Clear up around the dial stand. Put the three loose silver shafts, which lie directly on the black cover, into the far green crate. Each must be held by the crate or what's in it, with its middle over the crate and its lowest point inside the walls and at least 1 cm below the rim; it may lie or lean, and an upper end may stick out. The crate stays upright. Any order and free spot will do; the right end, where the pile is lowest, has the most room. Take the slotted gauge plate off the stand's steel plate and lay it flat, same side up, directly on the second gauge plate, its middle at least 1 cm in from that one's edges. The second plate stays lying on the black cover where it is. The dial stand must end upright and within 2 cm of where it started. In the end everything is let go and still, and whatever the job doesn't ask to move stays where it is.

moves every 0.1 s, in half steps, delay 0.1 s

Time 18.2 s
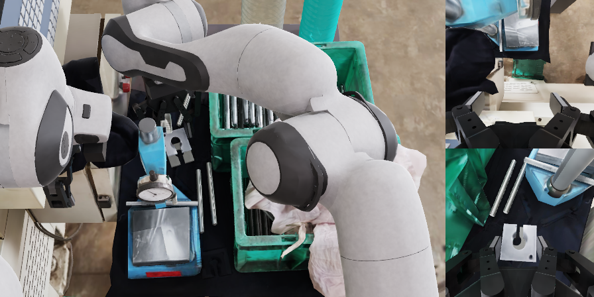C562 R477791408514587452408493461048e533692348 L442732358500600499500499400085e444645240

R499516496498502498490
R501512496497504496490
R501516494e485506496
R499516494e483506495
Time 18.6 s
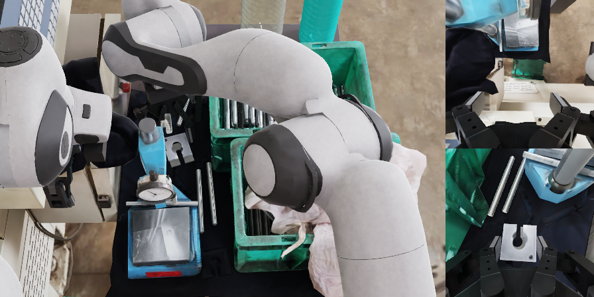C562 R477795407515586451407495463048e532694348 L442732358500600499500499400085e444645240

R498512498500502498490
R500504498
R502506498
R501510496498502498490
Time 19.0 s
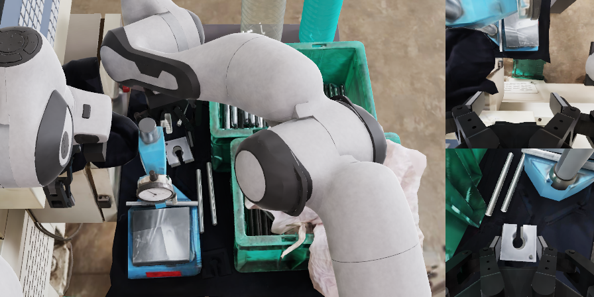C562 R477798406516586451407496464048e530695348 L442732358500600499500499400085e444645240

R499508496498500498514
R498502498500500500509
R498498500500500500509
Re487496494
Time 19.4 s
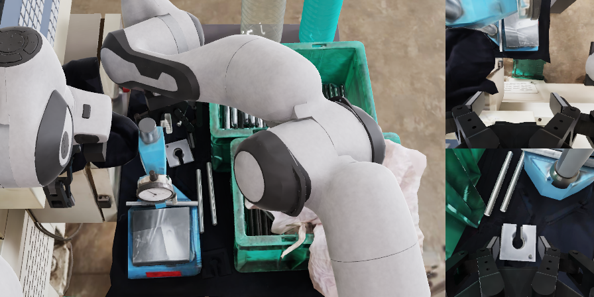C562 R477799406516586451407497465055e530696348 L442732358500600499500499400085e444645240

Re487498494
R497498496
hold
R504500501
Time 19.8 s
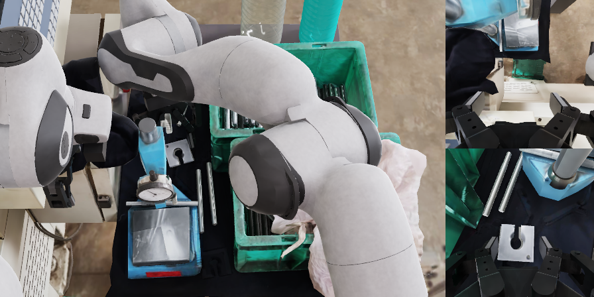C562 R477799406516585451407497464057e528696347 L442732358500600499500499400085e444645240

hold
R496500499
hold
hold
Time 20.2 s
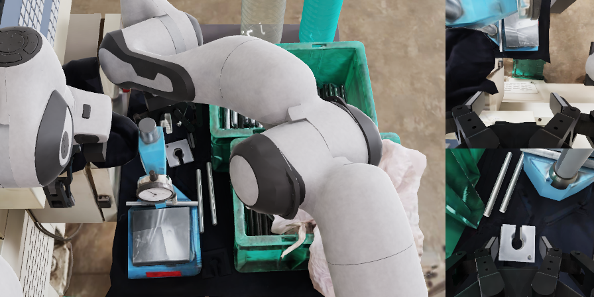C562 R477799406516585450407497465057e528696347 L442732358500600499500499400085e444645240

hold
hold
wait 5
R500492502
R501482504502502500500
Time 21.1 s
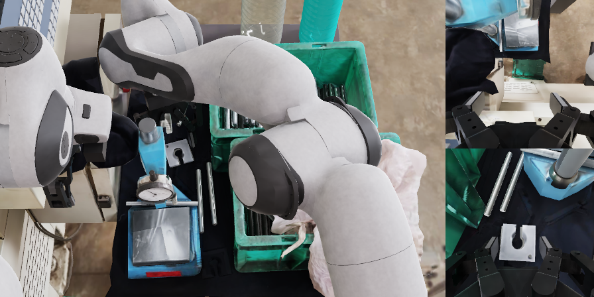C562 R477799406516585450407497465057e528696347 L442732358500600499500499400085e444645240

R500474512504506497500
R499472516506508497500
R497480529512512496479
R496488539515516493479
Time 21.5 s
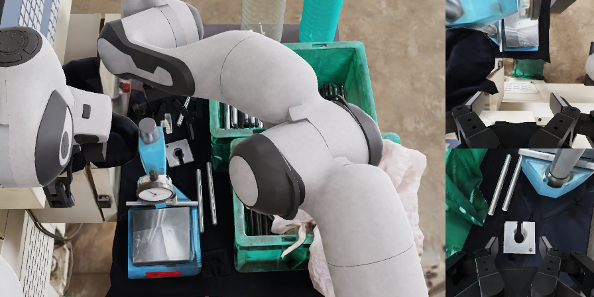C562 R477794409515587453405499469055e528695347 L442732358500600499500499400085e444645240

R498498547517518493483e481506493
R500506547515520493492e479514495
R497510529510512496500
R502514522508508497500
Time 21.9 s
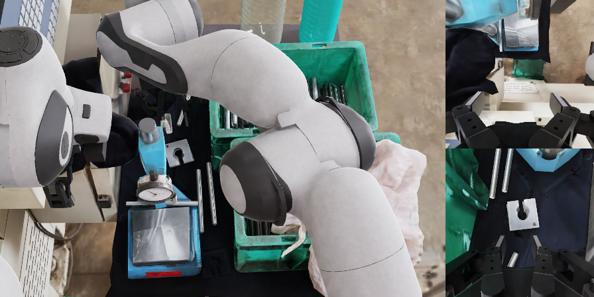C562 R476794418513591461402506482036e525696346 L442732358500600499500499400085e444645240

R504514526510510496500
R502514526510510498500
R500510514506506497500e483506493
R502510510504504497500e478508491
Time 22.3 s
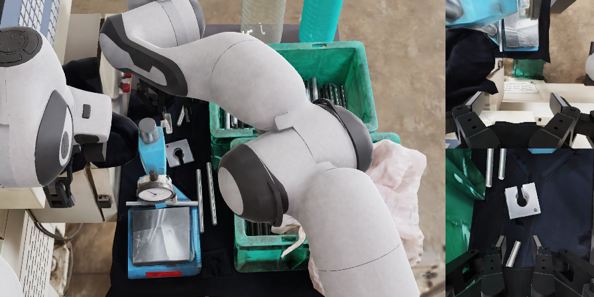C562 R477796423512593465401509489036e525698346 L442732358500600499500499400085e444645240

R497510509504504499500
R502514510
R508512511502504500500
R503510508
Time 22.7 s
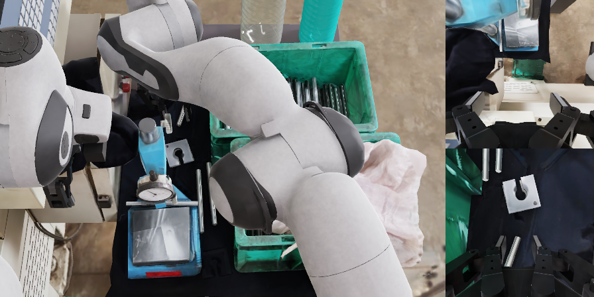C562 R477798425512593467401510491036e522699345 L442732358500600499500499400085e444645240

R497510505504504499500e483506493
R501508504502502500464e482504491
R500504502502500500464
R502502500500502498467
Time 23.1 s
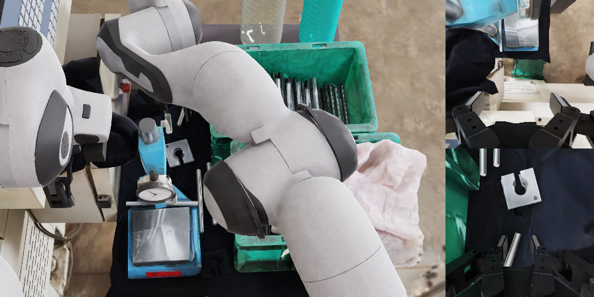C562 R476800425512594468401510492028e520701345 L442732358500600499500499400085e444645240

R505502503500502500477
R502502502500500500486
R502504502500500500491
R502504502500500500491
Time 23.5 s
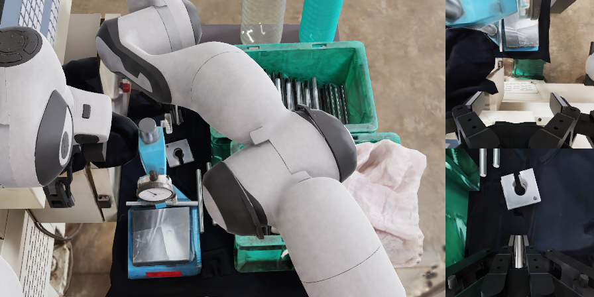C562 R477800426512594468401511493010e520701344 L442732358500600499500499400085e444645240

R502504502500500500491
R502504502
R502504502
R502504500
R502504502
R500476500498494502491
R496448501499490506491
R496406501498484511491
R497382496496476513491
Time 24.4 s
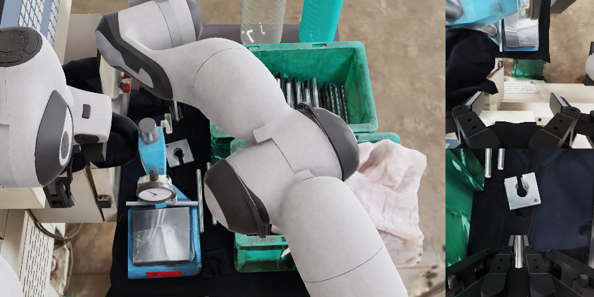C562 R476793426511594468401507487010e521698344 L442732358500600499500499400085e444645240

R513384492496470513491
R523394492498468514491
R536408488499468516491
R544414486499466516491
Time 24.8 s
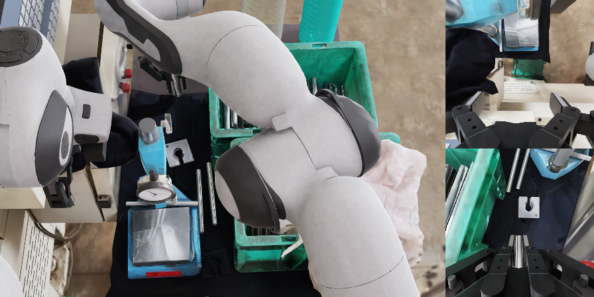C562 R479770426508595469406496465010e525684341 L442732358500600499500499400085e444645240

R557432486498466514491e532432470
R561446488498468514491
R565464487499470516491
R567476489499472516491
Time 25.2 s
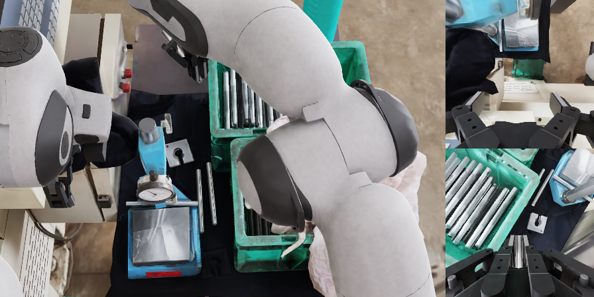C562 R491757424505595469419485443010e532671336 L442732358500600499500499400085e444645240

R537490492499484508491
R535498492501486508491
R543500491502476512491
R573502490500474512491
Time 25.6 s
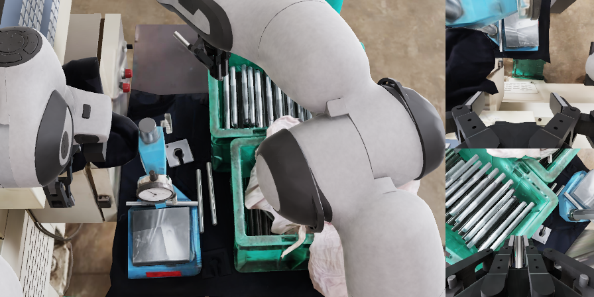C562 R501755423502595469431479431010e538665333 L442732358500600499500499400085e444645240

R576502491500476512491
R561512490500474512491
R559516488500474512491
R563516489500476512491
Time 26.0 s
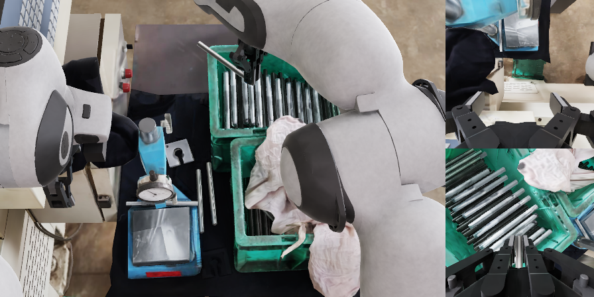C562 R516758422499595469448473419010e544661330 L442732358500600499500499400085e444645240

R563516491500476512491
R559522490500476512491
R557524490500476512491
R557528490502476510491
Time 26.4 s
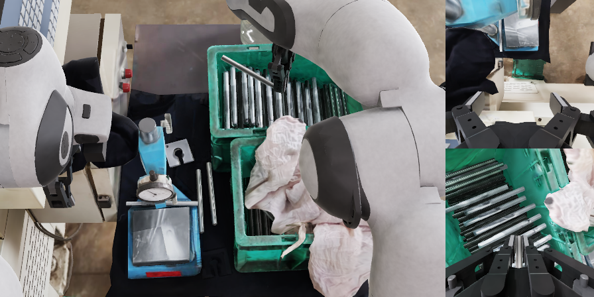C562 R530763420496595468467469411010e549659330 L442732358500600499500499400085e444645240

R555528491502478510491
R551532491500478510491
R553532491498478511491
R552538495499478508491
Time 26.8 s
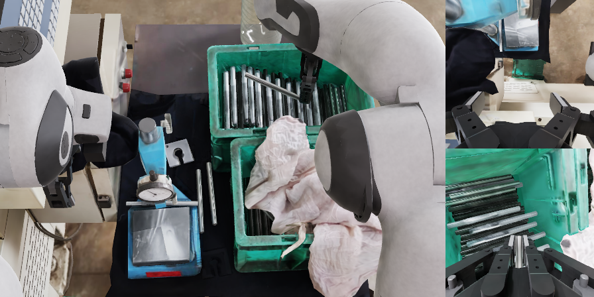C562 R542770419495594467485467407010e554659331 L442732358500600499500499400085e444645240

R546540494499478508491
R524522496501488506491
R518518499501492504491
R518518497499488504491
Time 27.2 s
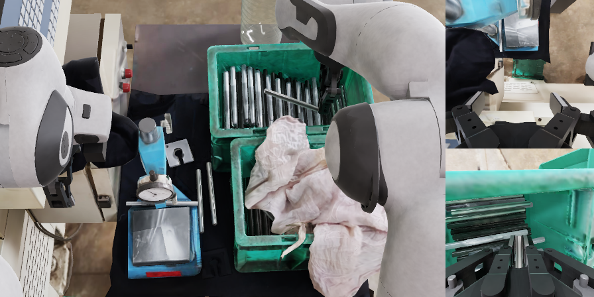C562 R550778418494594466499466406010e557662333 L442732358500600499500499400085e444645240

R521526494499490504491
R520522499499494504491
R512510500500494502491
R506506499500494502491
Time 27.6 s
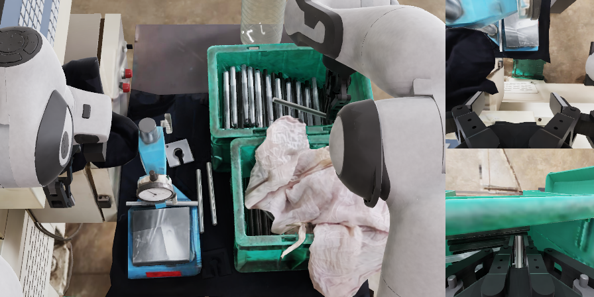C562 R555783417494593465506465406010e558664335 L442732358500600499500499400085e444645240

R506508499
R508510499498496502491
R508508499
R506508501500496500491
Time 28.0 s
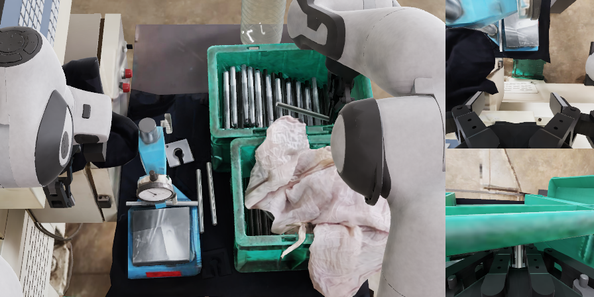C562 R556785417494593465509465407010e559665336 L442732358500600499500499400085e444645240

R504502499
R502500500500498500517
R500498498500500500517
R500498498500500500517
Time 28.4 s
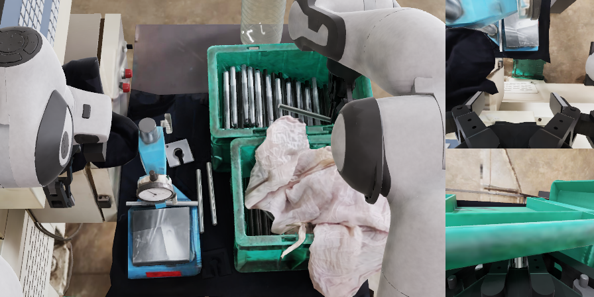C562 R557786417494593464511465407014e559665336 L442732358500600499500499400085e444645240

R500498498500500500508
hold
hold
hold
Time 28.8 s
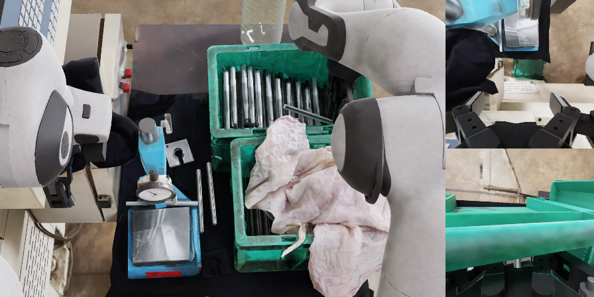C562 R557787417494593464511465407027e559665337 L442732358500600499500499400085e444645240

hold
hold
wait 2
R490476504502500500500
R481454507506498499500
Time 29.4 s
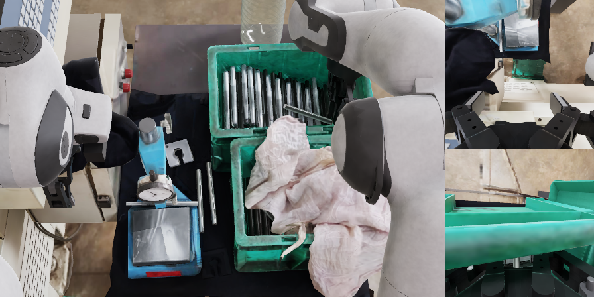C562 R557786417494593465511465407027e559664336 L442732358500600499500499400085e444645240

R457426509510496500500
R442420508510494500500
R433432501510494500500
R435444497510494498500
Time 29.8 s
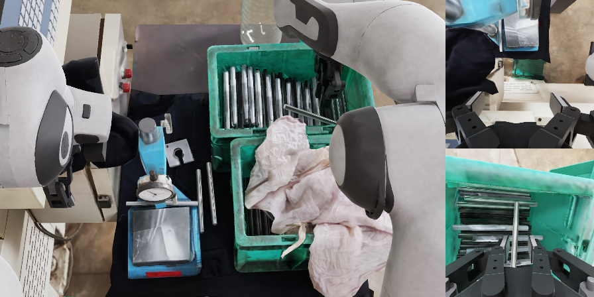C562 R547771419495596472514472405027e557658329 L442732358500600499500499400085e444645240

R437456486510494498490
R437458484510494500490
R441464477510496500488
R445470475510496500500
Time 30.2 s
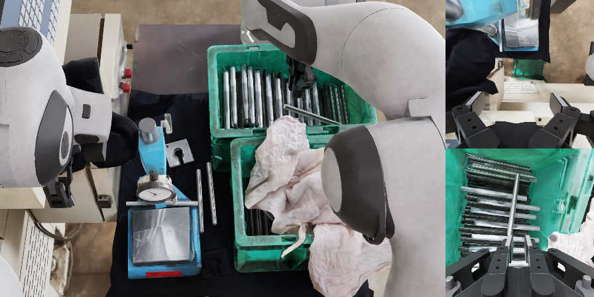C562 R533761417497598479519480404016e553652321 L442732358500600499500499400085e444645240

R466486481506496499500
R466488479506496499495
R459488474508496501495
R463488476506498501500
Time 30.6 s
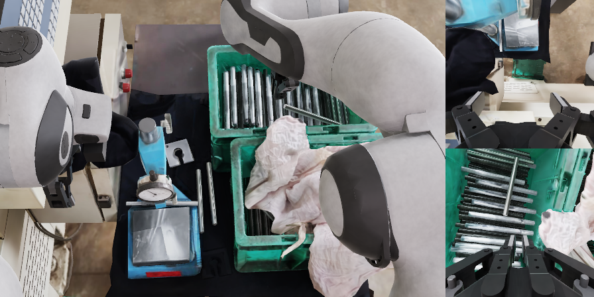C562 R525757413498599484522485404009e551648315 L442732358500600499500499400085e444645240

R462490470506498501500
R463494472508496501500
R446496458512494502493
R443494451512496500493
